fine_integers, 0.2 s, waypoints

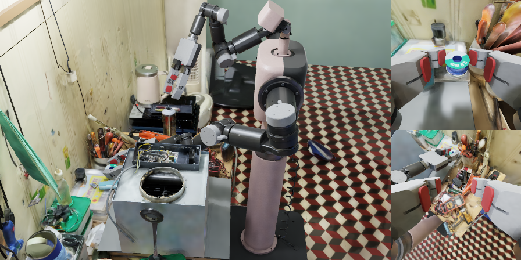R 475 -133 370, 31 44 -84, 55 -81 -21, 82. L 725 135 111, 86 2 -50, 2 -100 0, 46. Camera 123 1552 1344, 12 -82 -56, -99 -14 0
47469,-13309,37025,-26213,-7253,-6125,8178,72512,13504,11095,-27114,-209,-15607,4605

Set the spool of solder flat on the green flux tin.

47467,-13309,37018,-26218,-7245,-6116,8148,72647,13729,11266,-27046,-282,-15637,4543
